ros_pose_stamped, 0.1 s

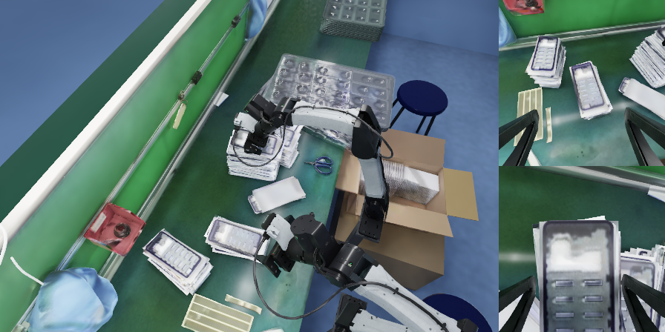R 501 -245 163, 48 -9 -87, 10 -98 16, 98. L 295 137 268, 77 -13 -62, -15 -99 2, 98. Camera 221 440 1075, 22 -52 -83, -92 -39 0
right_pose: {position: {x: 0.5009, y: -0.2454, z: 0.1628}, orientation: {x: 0.965, y: 0.069, z: 0.244, w: 0.065}}
right_gripper: {position: 0.0982}
left_pose: {position: {x: 0.2949, y: 0.1369, z: 0.2675}, orientation: {x: 0.899, y: -0.063, z: 0.432, w: 0.041}}
left_gripper: {position: 0.0982}

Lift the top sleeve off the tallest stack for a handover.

right_pose: {position: {x: 0.5004, y: -0.2468, z: 0.1605}, orientation: {x: 0.966, y: 0.064, z: 0.243, w: 0.067}}
right_gripper: {position: 0.0883}
